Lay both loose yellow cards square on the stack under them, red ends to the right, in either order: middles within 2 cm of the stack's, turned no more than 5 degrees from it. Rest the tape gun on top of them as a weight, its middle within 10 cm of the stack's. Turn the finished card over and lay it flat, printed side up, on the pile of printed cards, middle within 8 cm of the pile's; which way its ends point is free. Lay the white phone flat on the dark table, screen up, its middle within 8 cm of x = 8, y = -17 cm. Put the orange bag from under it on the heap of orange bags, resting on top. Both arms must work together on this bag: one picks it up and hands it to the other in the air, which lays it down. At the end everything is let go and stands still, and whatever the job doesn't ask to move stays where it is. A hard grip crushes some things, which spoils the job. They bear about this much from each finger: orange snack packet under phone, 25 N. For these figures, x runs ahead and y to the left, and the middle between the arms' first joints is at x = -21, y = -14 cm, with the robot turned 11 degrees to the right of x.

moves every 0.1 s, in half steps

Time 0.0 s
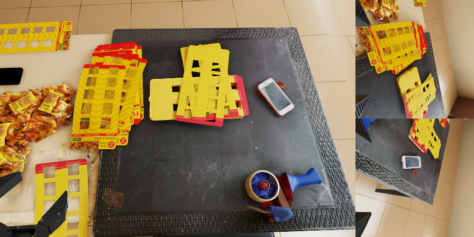C567 R653627276465560572590501544108e643638178 L433629270528558577594501465108e449634162

R493502507496496501500
R488504512494492503500
R472510528483482506500
R458514541475474507500e594436539
R437520560466464509491e613414576
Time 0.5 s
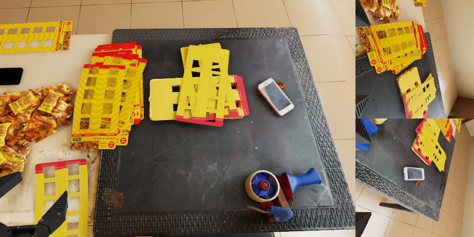C567 R647628282454565561584509553108e655631184 L433629270528558577594501465108e449634162

R430526569458462510491
R414530579452462510487
R404532584450466509490
R394534580453478506488
R390534578453488502492e508370665
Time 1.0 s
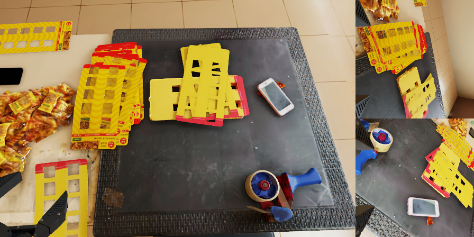C567 R623637301435575514563542565090e673607221 L433629270528558577594501465108e449634162

R374538576452502499488e483376669
R362546578448514497491e453388681
R348550576448532495488e434422669
R334550578448546493491e427442649
R316554574450564493489e443462607
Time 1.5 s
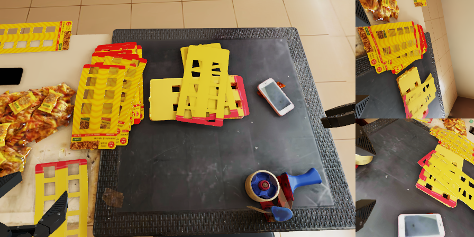C567 R598646311432573502563558551074e668598242 L433629270528558577594501465108e449634162

R305560570450582493492e458484573
R312568559452600497489e475506533
R362572533450592495492e486514512
R379588499448590497495e490534499
R418576479462562499500
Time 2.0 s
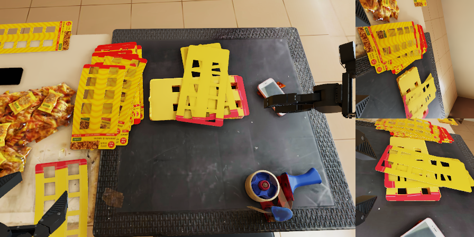C567 R568654324437574524576565501063e664601248 L433629270528558577594501465108e449634162

R415564472479554505494e490550486
R433540477493538507495
R423534475497538510500
R441524488499536508500
R420532469498538514495
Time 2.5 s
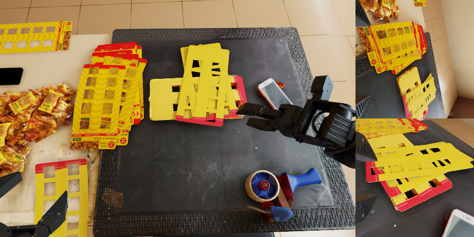C567 R552663323446571546565569469058e656615246 L433629270528558577594501465108e449634162

R448522485501532510495
R418534464498540516500
R413536486505566519494e349638485
R379550457505568525495e293650465
R397550457501558522494e302608455
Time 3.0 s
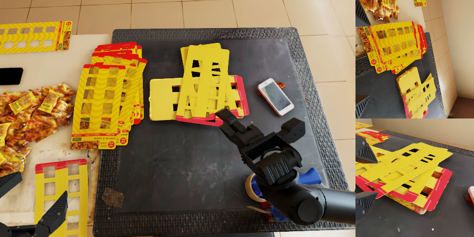C567 R534670320467560573532579448050e627640244 L433629270528558577594501465108e449634162

R416546464500548518500
R450528483501532510500
R464522485499518506500
R486510496502510502500
R493504495
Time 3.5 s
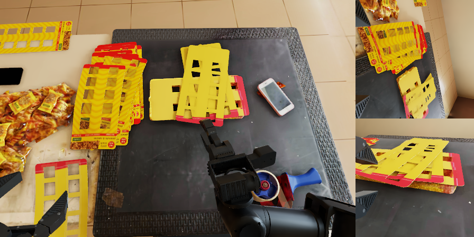C567 R524675317479557579514582445047e603648237 L433629270528558577594501465108e449634162

hold
hold
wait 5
R499510506
R496516514504500501500
R492522525508500501500
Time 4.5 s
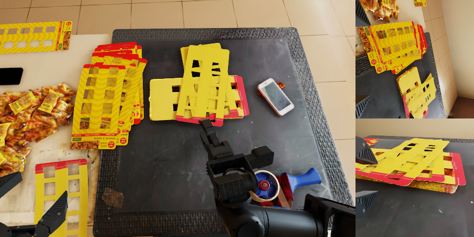C567 R523677319479555581514583447047e602649236 L433629270528558577594501465108e449634162

R491526533512500504500
R493518537512500504495
R495510538510502503495
R496492530514502504489
R498482516518500504491
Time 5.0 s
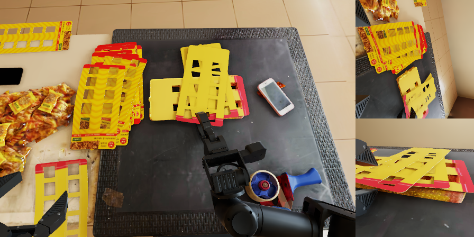C567 R521678327477544587511590458039e600649234 L433629270528558577594501465108e449634162

R500474502520500505482
R505468495520500505486
R505466491520500505477
R504468488519500507483
R503476490518500504479
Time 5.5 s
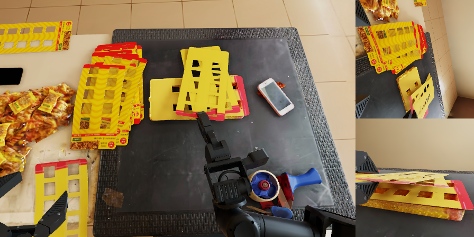C567 R521670326476527593507596474014e602651230 L433629270528558577594501465108e449634162

R503486492514500504486
R503494496508500501494
hold
hold
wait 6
R502488500502498502500
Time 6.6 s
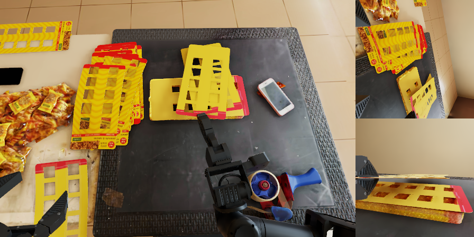C567 R521668325475521595505598480001e604651228 L433629270528558577594501465108e449634162

R504476501504496503500
R514454500506484503500
R522436499510474503500
R544438500510462503500
R553448497508452503500
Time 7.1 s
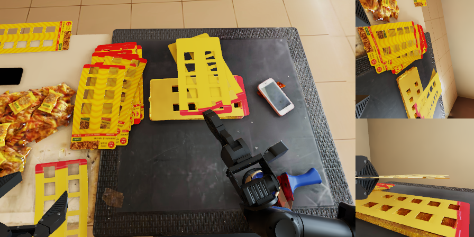C567 R524659323457516589506599485001e622648231 L433629270528558577594501465108e449634162

R568460501508450503500
R568470501506450503500
R568480503504452499500e625398499
R568484505504452499500e592404505
R570492508502452498500
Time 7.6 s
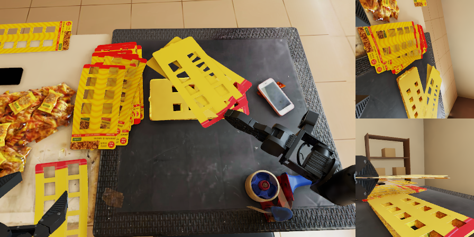C567 R540655320417513554509599491001e659624234 L433629270528558577594501465108e449634162

R571496510503452496500
R569498512504452499500
R567502511502452498500
R559516512503456496500
R549524513502460498500
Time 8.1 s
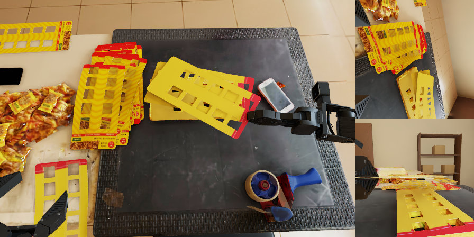C567 R556658318402514513513599498001e658614246 L433629270528558577594501465108e449634162

R531542510500472498500
R518554513499484496500
R506554503497490490514
R500548502499494482509
R494536501501496478518e487508504
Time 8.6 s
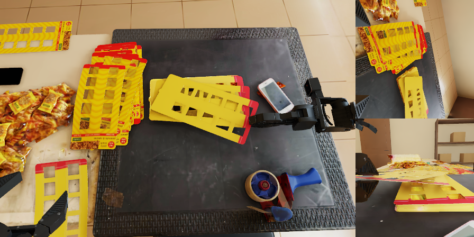C567 R560670319402522501522598499008e648614257 L433629270528558577594501465108e449634162

R490532501501498476513e494508499
R484522502501500478523
R482524500499500478517
R484518498500498484519
R486512498502498488512
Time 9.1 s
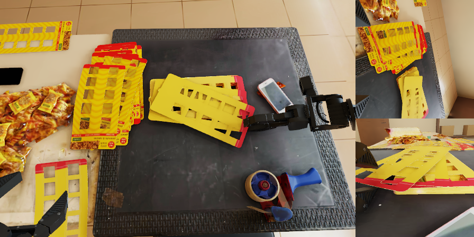C567 R559679319410543500543590499035e648615257 L433629270528558577594501465108e449634162

R488504498501498494507
R492496499
R494496499
R496498499
R496498497
R496496497
R496496497
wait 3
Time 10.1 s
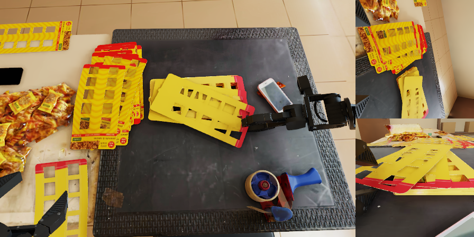C567 R557680319411545500545589500041e648615257 L433629270528558577594501465108e449633162

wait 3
R512498502500500498500 L506502501497502495500
R524496501501502496500 L514504500491504489500
R540480503501502494500 L532508502481508477500
R550464503501500494500 L546510504474512468500
R554442489513486496505 L570520508465516463500
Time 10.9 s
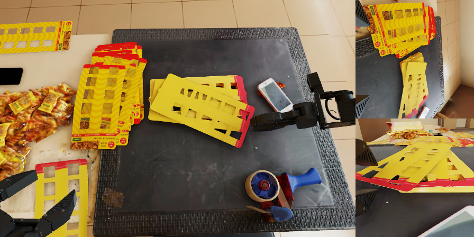C567 R565675318413549498549587502042e652611255 L442631270544562565589477461108e439629167

R554428475525474495505 L589530512455518459500
R553452453546452492514 L610542519455518472500
R552482430562434490512 L616554522452514481500e413404561
R549500412568422487518 L638568523450510493500e416388569
R549506406568418487513 L656578528447508503500e413364587
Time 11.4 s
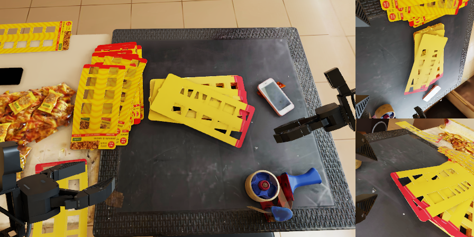C567 R578668303423561481538568563060e663601247 L464639276560568541579454461108e424614180

R548510402566420487518 L667588531448500513500e418350610
R547512406564424487512e551468424 L673602534446492523500e430350644
R545514407560426488517e545466421 L674616530447484531500e451358681
R543512409558428490512 L668626523448480539500e478366719
R539510423548442490513 L660628514453480546500e520386749
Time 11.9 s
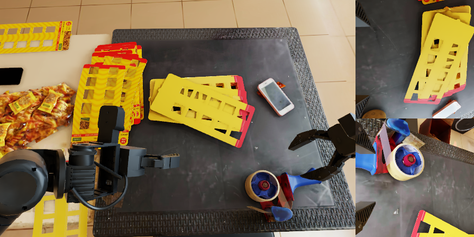C567 R589670285444580478489519598081e675592231 L493653287546584527588459477108e412588205

R534512432538454491508 L643614506463482545500e570408756
R522508455525468495507 L615592512476482543500e610436729
R515506468513480496500 L600578518482484540500
R508504485505492497500 L584560518487486533500
R501502492 L572544520492488525500
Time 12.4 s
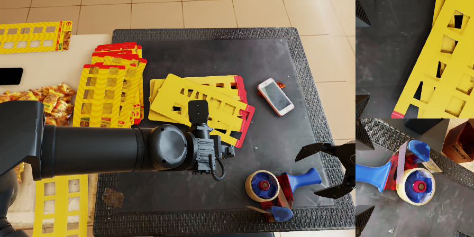C567 R594672275454587483464500593091e678585223 L522675292509599511600491500108e439574260

R503502496 L546530514496492518500
R502502498 L531518510497494510500
R500502498 L513508506e515524510
R501502496 L506502503e498522500
hold
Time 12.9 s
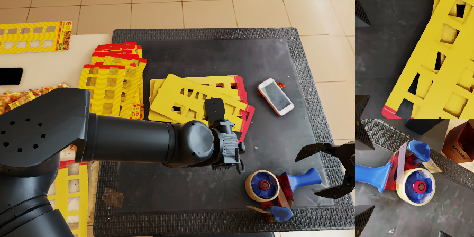C567 R594672275454587482464500593091e678585223 L529680294500600508600500505108e451579268

hold
hold
hold
L499512504
L501524508
L503544508
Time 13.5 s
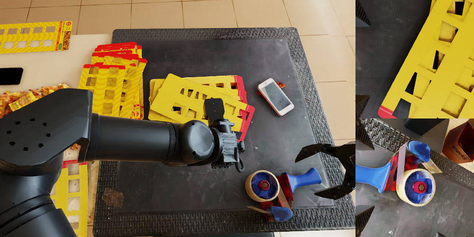C567 R594672274454587482464500593091e678585223 L530682296500600509600499505108e452581268

L503560508
L505556511e515544506
L508542515e515542506
L521522523
L528506532
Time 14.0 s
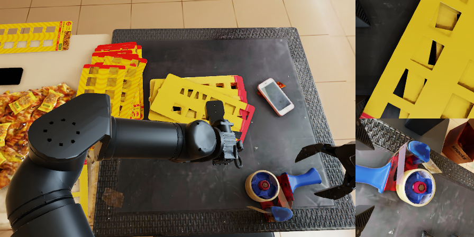C567 R594672274454587482464500593091e678585223 L533692300499600508600500505108e457588271

L531498539
L529500540
L525500540
L523500541e525520508
L520500543e523524505
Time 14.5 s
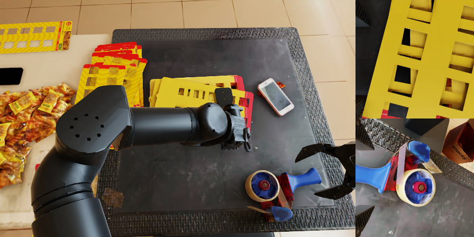C567 R594672274454587482464500593091e678585223 L539692310499600508600500505108e465590274

L521500541
L518500543
L516500545
L510500544e524520503
L506498541e520524501
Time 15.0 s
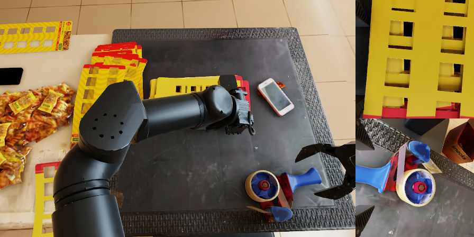C567 R594672274454587482464500593091e678585223 L542692321499600508600500504108e471593275

L506500531
L505500525
L502500514
L501500504
hold
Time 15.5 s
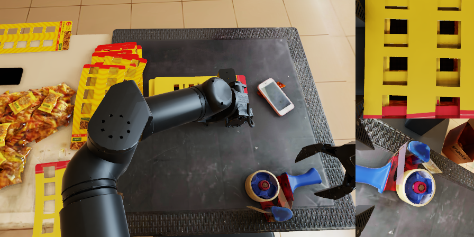C567 R594672274454587482464500593091e678585223 L543692325499600509600500505108e473594276

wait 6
L502498488
L501496476
L502462468
L502430468
L532416504515526492475e476476497
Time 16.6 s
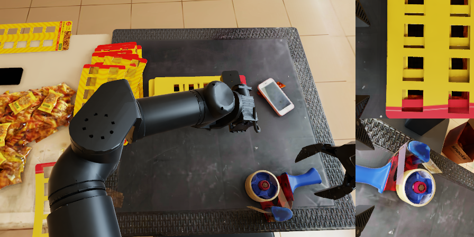C567 R594672274454587482464500593091e678585223 L544684320500600510600499501107e470591275

L556422536528550486475e492474501
L572448562533564482460
L575470585539572481461
L572482593539570481460
L569486588539568483460
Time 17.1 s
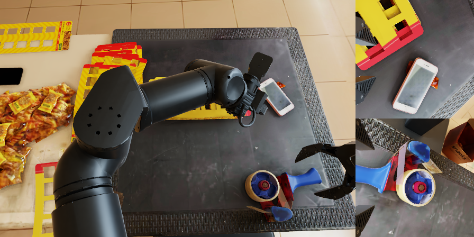C567 R594672274454587482464500593091e678585223 L565673337533589532580492440048e475587276

L558490575534560487460
L548494565528550488466
L530516549519532493472
L514538530512518498483
L501554510504508501495
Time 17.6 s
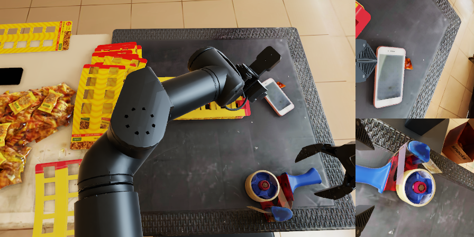C567 R594672274454587482464500593091e678585223 L576676349552579533554500416000e482590277

L491552505e505544495
L480532501e487532494
L476510497
L475498503
L478498501
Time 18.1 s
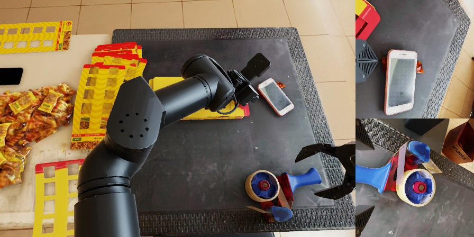C567 R594672274454587482464500593091e678585223 L571682349551579533554499416000e480595276

L486498502
L494498503
hold
hold
R496510499 L500486502
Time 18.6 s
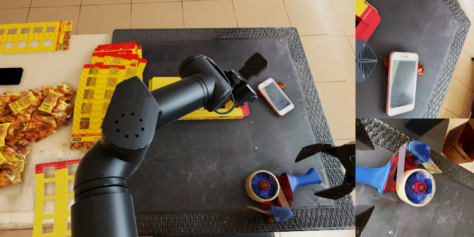C567 R594672274454587482464500593091e678586223 L570681349551579533554500416000e478594276

R492518497 L500474502
R483538494 L494446497502500500514
R477552491 L489422492502498500505
R477550489500500502496 L454432465504492503508
R481540489 L422454439503490505500
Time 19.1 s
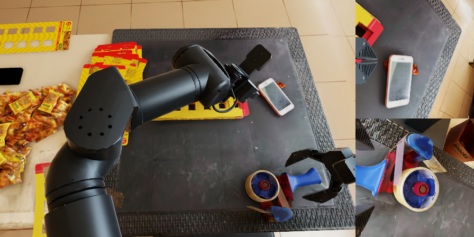C567 R590681273453587483464499593091e677590225 L566669347549579536557502418005e470587276

R487530492498500500493 L399476415501488508513
R489524494498500500495 L399474411503488506511e380494445
R494512501500500500460 L400476407503488506516e386500436
R498506500500500500460 L400478407501486506512
R500502502500500500460 L400480407501488506517
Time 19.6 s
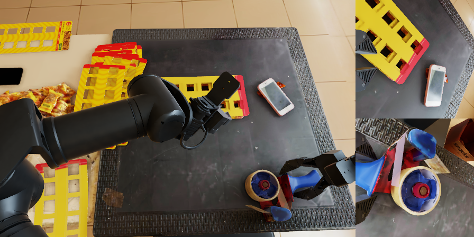C567 R588685272453587483464499593060e676593227 L535663323537582544568508428026e438584258

R500502498500500500460 L397476413503488506512
R500502500500500500460 L395480411503486506517
R500502500500500500460 L393480411503486506512
L393482411503486508516
L395480413503484508512
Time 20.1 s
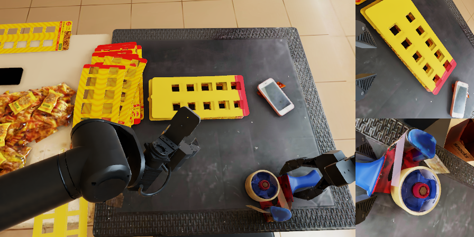C567 R588685272453587483464499593060e676593227 L506658301525583551577515438049e418584229

L395480413503484506517
L395480415503486506512
L394478417505486507516
L394476421505484507512
L411478431505486507513
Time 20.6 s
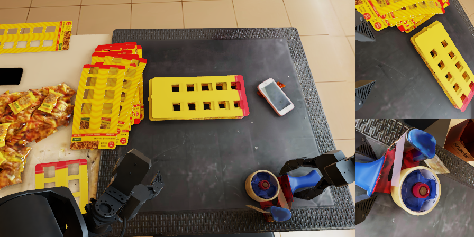C567 R588685272453587483464499593060e676593227 L479654279513583554583521449071e414590188

L423480445505488507509
L449486463503492505507
L465490479504494503500
L483494492
L494496499e502510498
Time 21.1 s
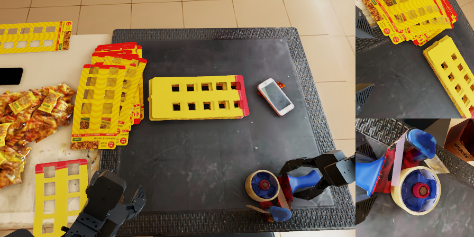C567 R588685272453587483464499593060e676593227 L469652271508582557585524454079e421594167

Le497508508
hold
hold
hold
R500484498
R500470498
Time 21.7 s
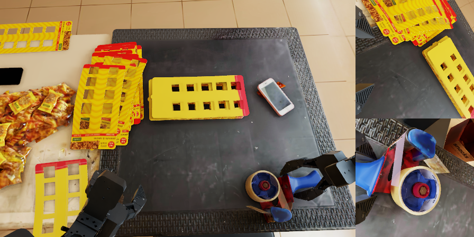C567 R588685271453587482465501594060e676592226 L469652272507582557585524454079e421595168

R498434502
R496404512
R496416516
R498440514
R497468508
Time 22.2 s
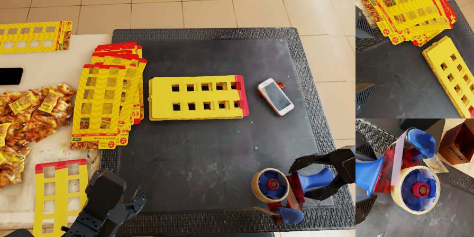C567 R588670271453587481465501594060e678586224 L469652272507582557585524454079e422595168

R497482508
R497490506
R497490506
R497490506
R497490506
R499494506
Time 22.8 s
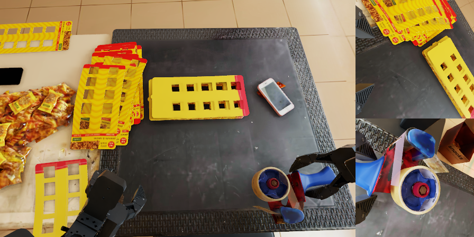C567 R588668271453587482465500593060e678586224 L469652272507582557585524454079e422595167

R500496502
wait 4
R490500511500502500490 L493502489501502504500
R483500522500506500490 L485504480501504506500
R459498549500512500490 L466508457507506511495
R444496571500518500490 L448510438512510518495
